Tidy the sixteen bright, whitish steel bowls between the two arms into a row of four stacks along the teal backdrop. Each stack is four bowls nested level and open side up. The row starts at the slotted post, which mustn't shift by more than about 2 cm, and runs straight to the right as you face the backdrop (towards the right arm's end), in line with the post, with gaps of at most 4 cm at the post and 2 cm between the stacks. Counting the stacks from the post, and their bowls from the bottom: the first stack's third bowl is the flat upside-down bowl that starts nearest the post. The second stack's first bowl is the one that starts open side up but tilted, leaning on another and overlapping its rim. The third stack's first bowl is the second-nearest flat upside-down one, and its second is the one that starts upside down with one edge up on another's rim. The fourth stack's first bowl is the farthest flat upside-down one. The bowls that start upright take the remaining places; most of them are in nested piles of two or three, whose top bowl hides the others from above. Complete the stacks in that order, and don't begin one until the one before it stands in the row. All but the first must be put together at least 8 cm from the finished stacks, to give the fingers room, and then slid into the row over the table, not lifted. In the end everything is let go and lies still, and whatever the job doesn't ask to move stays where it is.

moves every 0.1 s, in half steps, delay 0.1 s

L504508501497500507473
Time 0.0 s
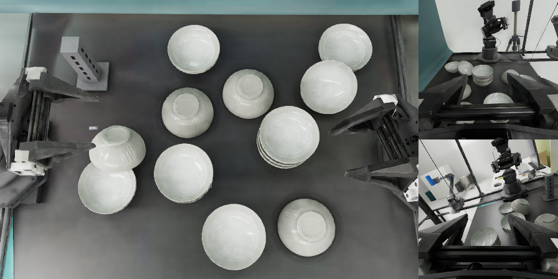C575 R545626278401501488489535593065 L460630292600502500500498400064

L507516503496498513473
L517536507491496530484
L526546512485494543500
L535560516478490561500
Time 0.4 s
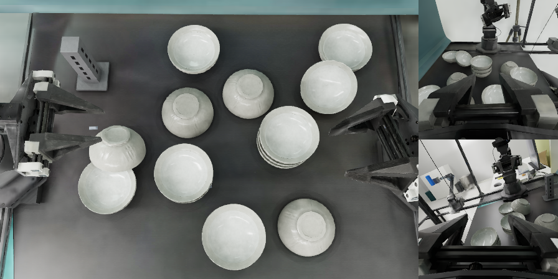C575 R545626278401501488489535593065 L461636292599516500501493400038

L538572518474488572500
L538574520471488576500
L538572518466488575500
L537570516464490575500
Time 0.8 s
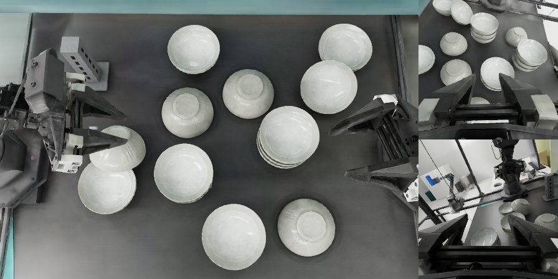C575 R545626278401501488489535593065 L467651294582557501514480403037

L539566514462490574500
L537564514459492570500
L539560514455492569500
L535550512457494558500
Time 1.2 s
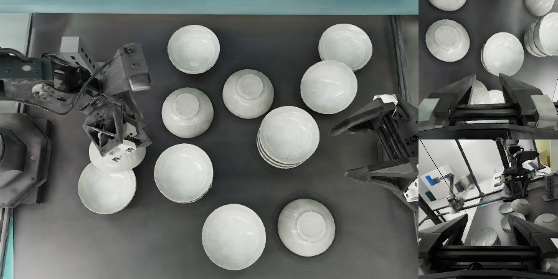C575 R545626278401501488489535593065 L472665296547587487533469411037

L530542509462496549500
L523522506473498531500
L519508505481498520500
L515494504491498506500
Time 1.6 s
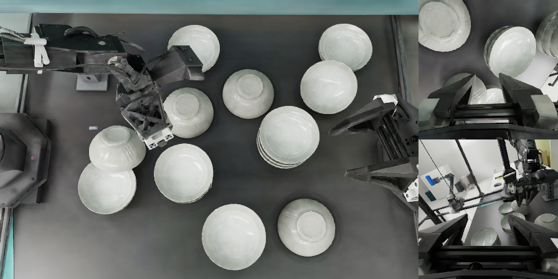C575 R545626278401501488489535593065 L475674298521593469545463419037

L511486502
L509482503
L507482503
L507482503
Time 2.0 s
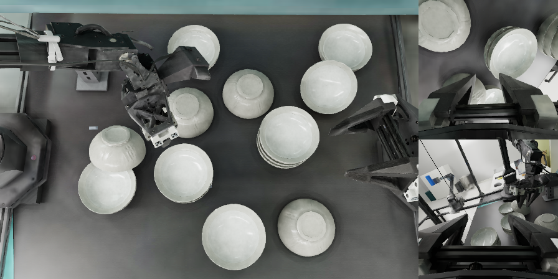C575 R545626278401501488489535593065 L476676298517592466547462420037

L507482503
L505484503
L504484501
L502488502
L500492502
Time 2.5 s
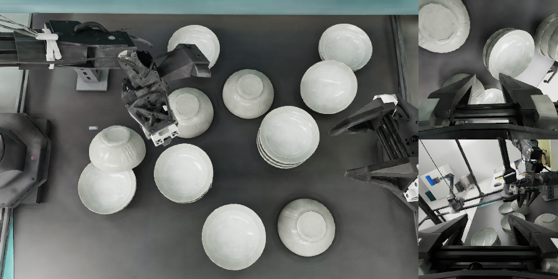C575 R545626278401501488489535593065 L476674298518592466547461421037

hold
hold
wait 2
L503512493
L506522489
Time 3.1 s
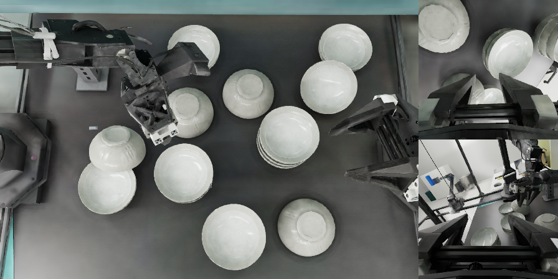C575 R545626278401501488489535593065 L477673298519592466547461421037

L512550478
L512576465500504502500
L508576464
L501564469
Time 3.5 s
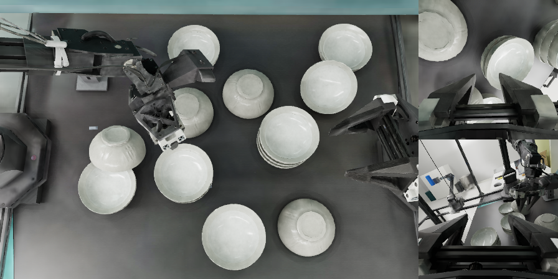C575 R545626278401501488489535593065 L480679296522592467547460421037

R500486500499500504473 L495542481
R500472500499500506473 L492528487
R498432502499500516484 L488520488499504504500
R496396501496500523500 L488520490
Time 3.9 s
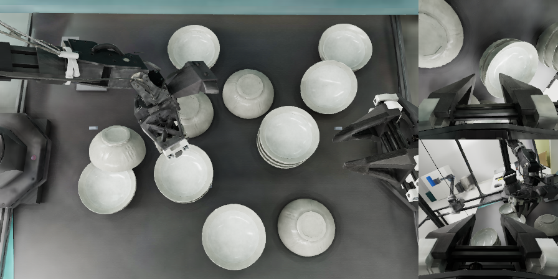C575 R545626278401500488489535593040 L481684294522592467546460421037

R456392518492510499500 L488518490499502504500
R419404534487516472500 L490518492
R383446551480520445500 L492514491499502504462
R369476555476518431500 L495508495498502502462
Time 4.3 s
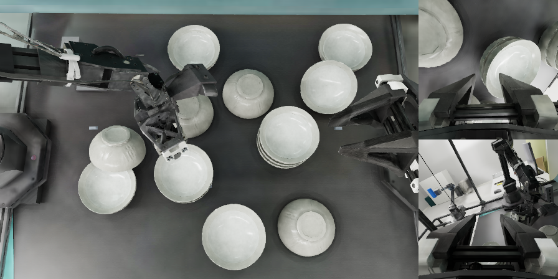C575 R536609281400505493495540592038 L480685294521592467546461421030

R371494551471510428500 L496490499500502502476
R377494550468506432500 L498476498500502502492
R384496546469500440500 L495438509502502498492
R388496546470494446500 L497404519503504493492
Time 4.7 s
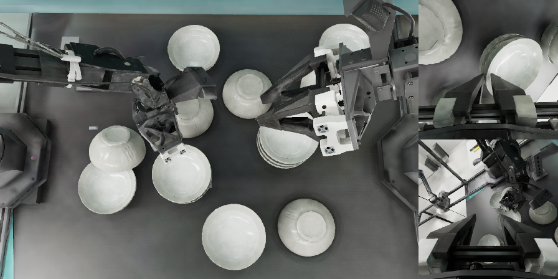C575 R513610289412547494522550584038 L478685293518592466546461420009

R415540535473492450500 L492384560509510482492
R440582527476492453500 L478386597515516479492
R470616515483496458500 L465426636516522485492
R489628508488498464500 L455464652513524496492
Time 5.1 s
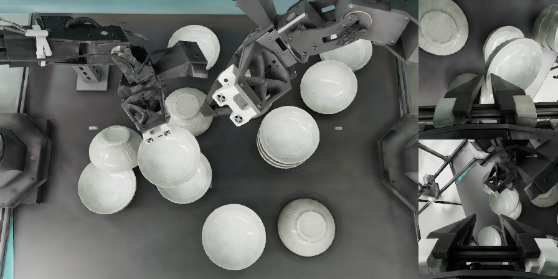C575 R498623294433572482537553576038 L474670302519593468535463414009

R501634504490500465500 L451500653507526505492
R505644503490500463500 L451520651502526510492
R507646505492500463500 L451532649496528511492
R506644501490500465500 L450536647492530510492
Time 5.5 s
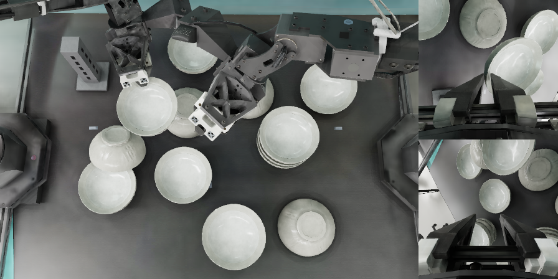C575 R497649295453585477549547573038 L465671327511594468518467407009

R507630503493500469500 L456534633491526506492
R507614503493500473500 L460530619490522504492
R503572504495500485500 L470520586494514501492
R500542502496500490500 L482510560496510499492
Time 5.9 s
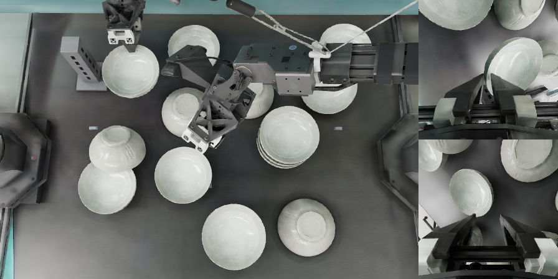C575 R498675295472592473558539571038 L457679349500592461503461408009

R498508500 L494500534
R494488501 L499494518
R492476503499500506500 L500490512
R492476503501500506500 L500490512
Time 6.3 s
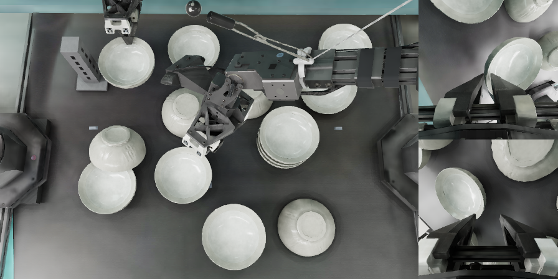C575 R499681295476593471560537571038 L456681353498591459500459409009

R492474503501500506500 L500490512
R492474503501500508500 L500490512
R494476503501500506500 L497492509
R496478501 L501494506
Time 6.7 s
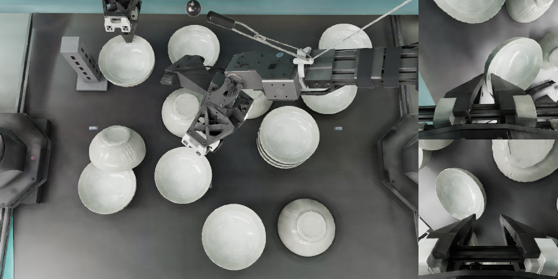C575 R499680295476593472560537571038 L456680354499592460500460408009

R494482503 L500494502
R497488505 L500496500
R499494504
hold
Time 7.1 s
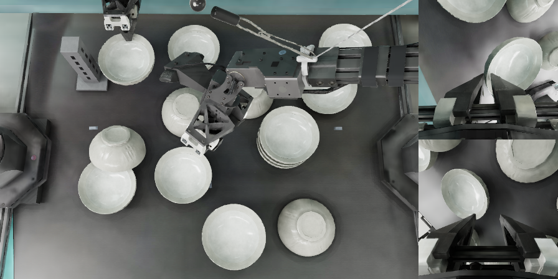C575 R498678295474592472559538571038 L455680355499592460500460408009

hold
hold
hold
hold
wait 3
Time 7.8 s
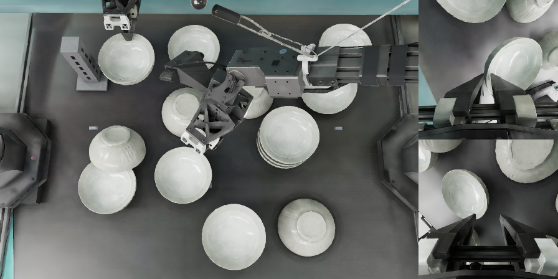C575 R498678295474592472559538571038 L456679355500592460500460408009

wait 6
R495512495 L502512502
R488522492 L503522504502500498492
R480550481498500500500 L503546504
R474578470 L502566502499500496492
R480576469 L500566500
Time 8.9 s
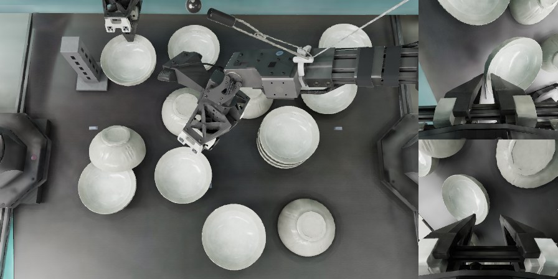C575 R496681295472592472559539570038 L456683355502592462499462408009

R487562470 L498558498
R494540477 L498538498
R500526486 L497526496
R502518489 L496518499
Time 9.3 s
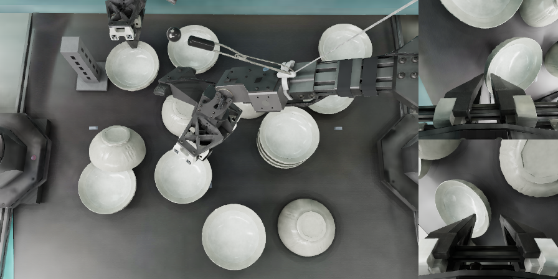C575 R493688292472592472559540570038 L457689356503592462499462407009

R502516489 L496516499
R502516489 L495516497
R502516489 L497516496
R502512489500500498461 L497510496498502502519
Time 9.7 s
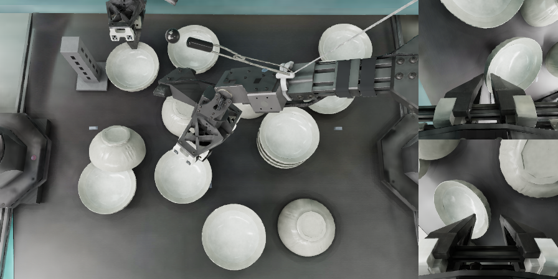C575 R493689292472592472559539570038 L456690356503592462499462408009

R501508494500500498461 L498506498498500502519
R501490496500500498476 L499488504500500502514
R502476498500500498492 L498474511
R496442513500510498492 L497432507491488497500
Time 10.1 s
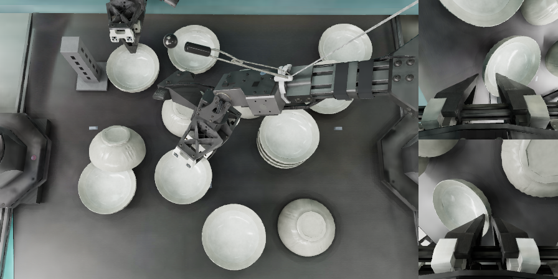C575 R493690291474592471559539571008 L456690355501592460499460408026

R485408529502522500492 L498394500483476493500
R461390568504550501492 L496360466465456484500
R443392605506572501492 L493346436450442480500
R434414635506588501492 L491346410435440479500
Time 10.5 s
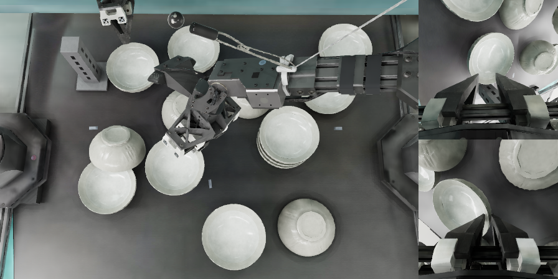C575 R489679296472593477573536558008 L455675351513584447513445417026

R434438645506592501492 L488354398428442480500
R434470643504592501492 L487354393419452479500
R436484637503590504492 L487354391417458478500
R442492624503582506492 L487364401421468479511
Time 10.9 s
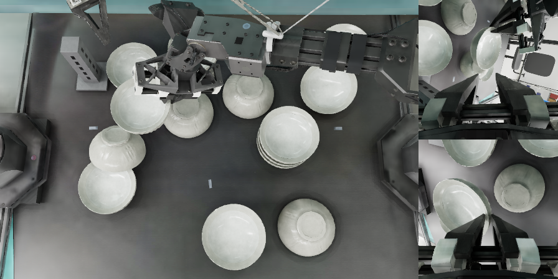C575 R476670318465594497593535510008 L453650333543551425529414458026

R451496614503574508492 L487376411430478480511
R466496585503552508492 L490410433448488483507
R478494563503536506492 L492438455465494486500
R491490540503518504492 L496468478483498493500
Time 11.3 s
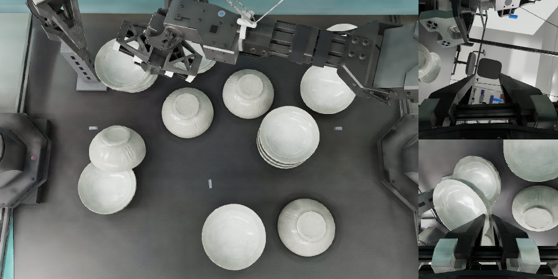C575 R468671334464593511589538473008 L451631319556516419523403497037

R499488527503510504492 L498484490491500495500
R503488520502506502492 L501494496
R503486520504504501492 L500496498
R505488519 L500496498
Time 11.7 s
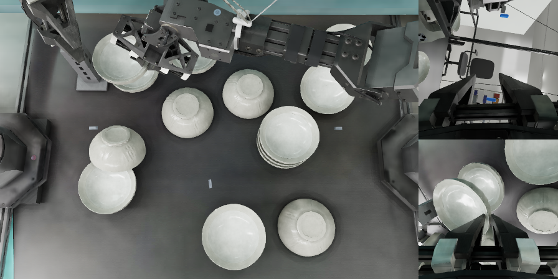C575 R467671336464592513587538469008 L450628317557510419521402502037

R505486517 L500496498
R502488514
R502488510
R501490506
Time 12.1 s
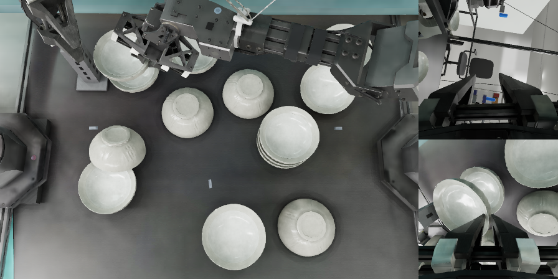C575 R467671337464592514587539469008 L450628317557509418520402503037

R503492504
R500492500
R500492498
R500492498
R500494498
R500494498
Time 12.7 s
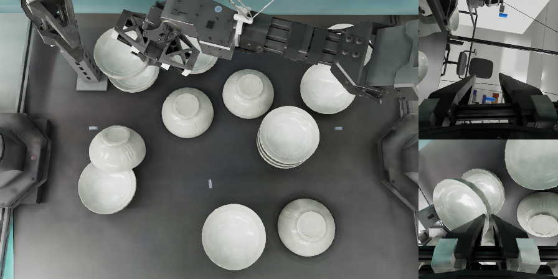C575 R467671338464592515587539468008 L450628317557509418520402503037

R500494498
hold
hold
hold
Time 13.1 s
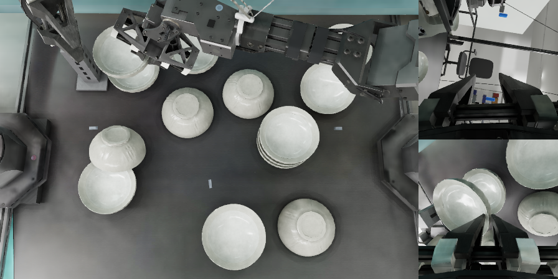C575 R467669338464592515586539469008 L450628317557509418520402503037

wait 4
R502516502
R505530505502500502492
R503554506504500501492
R503572506506500501492
R503566506
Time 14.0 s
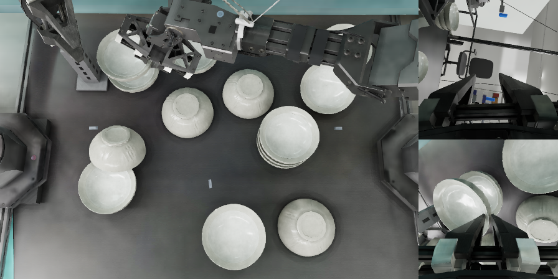C575 R468675339463591517586540469008 L450628317557509418520402503037

R500558502
R500542498
R499536496
R501532496
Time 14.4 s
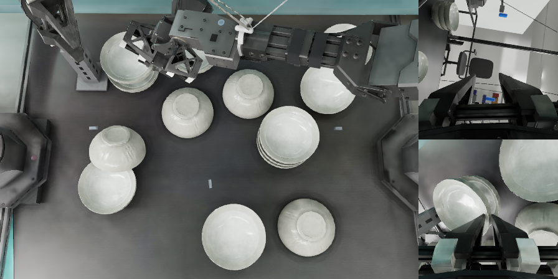C575 R468679339461590519585543470008 L450628317557509418520402503037

R501534496
R501532494
R501532496
R501524496497500496519
R499514496498498498519
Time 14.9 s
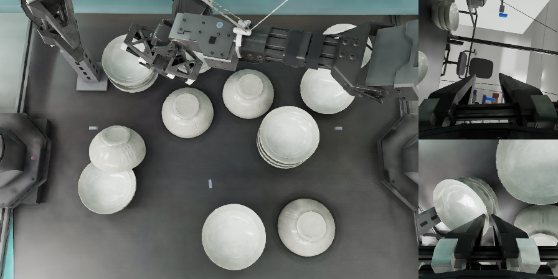C575 R468682339463591518586541469010 L450628317557509418520402503037

R506492497500500500515
R511482494
R525460481505484493500
R536436471508468486500
